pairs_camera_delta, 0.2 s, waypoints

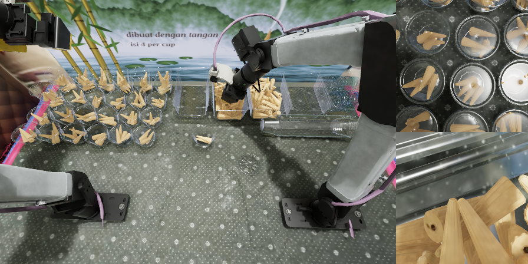R 98 -130 646, -37 25 90, 33 -87 38, 19. L -337 -186 400, 4 6 100, 100 -1 -4, 94. Camera 552, -2 -52 -85

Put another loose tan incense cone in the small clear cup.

R: position x=+4 y=+14 z=+10 rotation rx=-2.1 ry=+0.9 rz=-0.5 grip=+1 | L: position x=+0 y=+0 z=+0
